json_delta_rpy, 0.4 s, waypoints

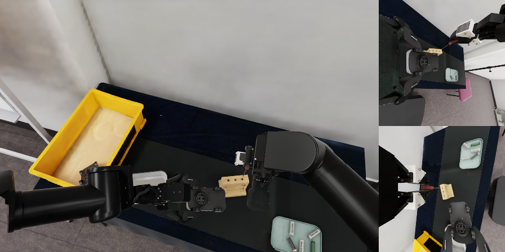R 608 -51 221, 38 5 -92, -14 99 0, 22. L 444 69 191, 37 -63 -68, -93 -30 -22, 76. Camera 179 20 1058, 51 17 -84, 31 -95 0

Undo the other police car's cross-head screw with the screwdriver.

{"right": {"position": {"x": -2.7, "y": 7.7, "z": 3.6}, "rotation": {"roll": 2.6, "pitch": -0.1, "yaw": -1.6}, "grip": 0.00}, "left": {"position": {"x": -0.1, "y": 0.1, "z": -0.1}, "rotation": {"roll": -0.1, "pitch": 0.0, "yaw": 0.0}, "grip": 0.43}}
